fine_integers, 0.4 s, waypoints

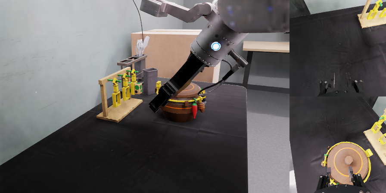R 433 -34 193, 22 68 -70, 95 -31 0, 43. L 425 320 191, 61 -8 -79, -14 -99 0, 29. Camera 275 695 364, 42 -83 -37, -90 -44 -2
43311,-3370,19266,-20569,-14976,-8594,4312,42456,32034,19130,29223,-2022,10045,2917

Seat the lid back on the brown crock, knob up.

42247,-4094,20172,-20576,-14992,-8609,4440,42454,32003,19116,29219,-2023,10047,2976
